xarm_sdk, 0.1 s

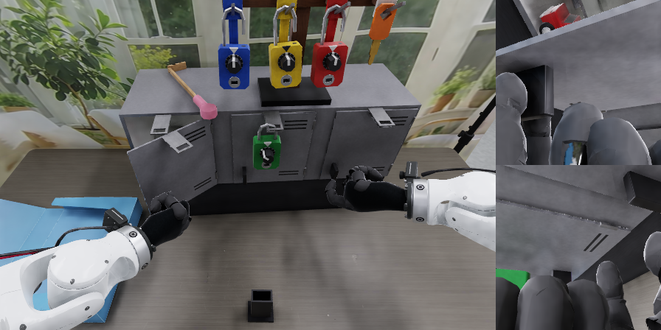R 528 -226 217, 87 10 -48, 5 -99 -11, 31, tips -36 -135 198, -24 -164 196, -16 -120 109, -5 -119 103, 9 -115 89. L 472 174 181, 71 51 -49, 58 -81 -1, 7, tips -22 163 174, -13 166 168, -9 140 101, 4 137 77, 16 137 66. Camera 78 -9 697, 73 0 -69, 0 -100 0
right.set_servo_cartesian([527.7, -226.1, 217.5, -166.7, -60.7, -8.5])
right.set_gripper_position(276)
right.move_thumb(-36.1, -134.5, 198.3)
right.move_index(-23.5, -163.8, 195.8)
right.move_middle(-15.9, -119.8, 109.1)
right.move_ring(-4.9, -118.9, 103.0)
right.move_little(8.9, -115.1, 89.2)
left.set_servo_cartesian([472.0, 174.4, 180.6, -178.8, -60.8, 34.3])
left.set_gripper_position(68)
left.move_thumb(-21.5, 163.0, 174.5)
left.move_index(-12.9, 166.0, 168.2)
left.move_middle(-8.7, 139.7, 101.5)
left.move_ring(4.4, 136.9, 76.9)
left.move_little(15.8, 136.9, 65.7)

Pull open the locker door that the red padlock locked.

right.set_servo_cartesian([540.9, -252.4, 200.0, -179.1, -60.2, 3.3])
right.set_gripper_position(263)
right.move_thumb(-36.6, -134.1, 198.4)
right.move_index(-23.6, -164.1, 195.9)
right.move_ring(-4.9, -118.9, 102.9)
right.move_little(9.0, -115.0, 89.4)
left.set_servo_cartesian([456.5, 149.9, 181.7, -180.4, -60.2, 39.7])
left.set_gripper_position(0)
left.move_thumb(-21.4, 162.8, 174.6)
left.move_index(-13.0, 166.3, 168.4)
left.move_little(15.7, 137.0, 65.5)
